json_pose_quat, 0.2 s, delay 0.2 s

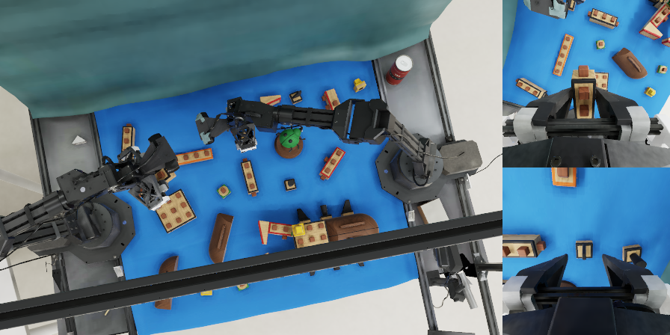R 196 8 53, 2 0 -100, 100 9 2, 55. L 55 231 274, 12 -34 -93, -93 -38 2, 31. Camera -193 47 1399, 20 -3 -98, -18 -98 0
{"right": {"position": [0.196, 0.008, 0.053], "rotation": [0.005, 0.675, 0.738, 0.007], "gripper": 0.055}, "left": {"position": [0.055, 0.231, 0.274], "rotation": [0.109, 0.817, -0.547, 0.148], "gripper": 0.031}}

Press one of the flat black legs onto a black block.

{"right": {"position": [0.193, 0.007, 0.032], "rotation": [0.010, 0.675, 0.738, -0.001], "gripper": 0.056}, "left": {"position": [0.056, 0.230, 0.270], "rotation": [0.102, 0.818, -0.548, 0.140], "gripper": 0.000}}
